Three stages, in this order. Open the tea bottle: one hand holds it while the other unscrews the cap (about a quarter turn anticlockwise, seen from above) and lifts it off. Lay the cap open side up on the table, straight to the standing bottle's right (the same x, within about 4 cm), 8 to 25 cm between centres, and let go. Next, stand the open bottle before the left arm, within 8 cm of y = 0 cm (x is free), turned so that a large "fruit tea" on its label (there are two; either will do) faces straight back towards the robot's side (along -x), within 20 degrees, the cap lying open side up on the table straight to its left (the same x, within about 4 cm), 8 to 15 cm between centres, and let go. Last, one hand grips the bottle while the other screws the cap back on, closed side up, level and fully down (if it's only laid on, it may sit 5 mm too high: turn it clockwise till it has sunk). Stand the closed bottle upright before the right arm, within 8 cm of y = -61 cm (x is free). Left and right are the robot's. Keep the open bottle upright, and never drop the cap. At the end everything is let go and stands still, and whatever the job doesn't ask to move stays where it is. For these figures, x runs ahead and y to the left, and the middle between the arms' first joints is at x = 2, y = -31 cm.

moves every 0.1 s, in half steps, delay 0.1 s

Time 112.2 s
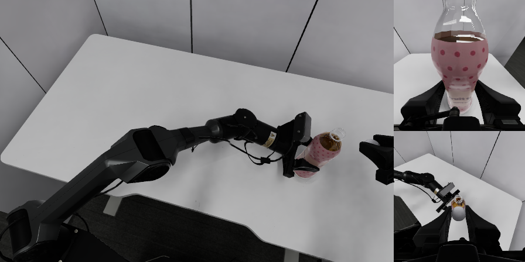C560 R584609308465559572590501544029 L579653319591533474473501404061

R480516541 L504510501
R474524555 L504510501
R474530561 L504510501
R477530558 L504508501
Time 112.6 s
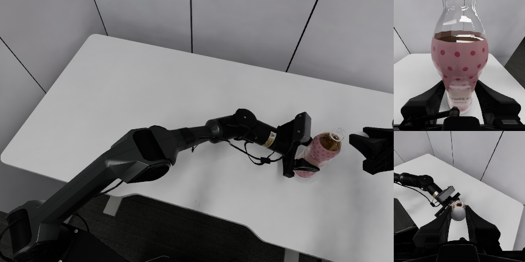C560 R581611314465559573590499544029 L579653319591533474473501404061

R485522542 L504508499
R492514529 L502508499
R495510520 L502508499
R500514515 L502508499
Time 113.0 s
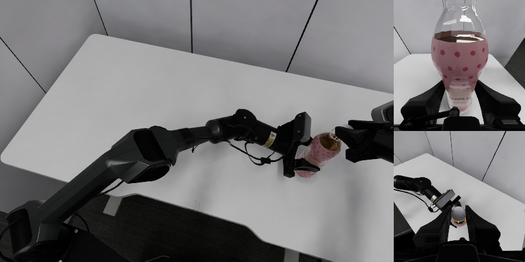C560 R578614320465560572590500544029 L580653319591532474473500404061

R501516510 L502508499
R502524508 L502508499
R499530504 L502508499
R499526504 L502506499
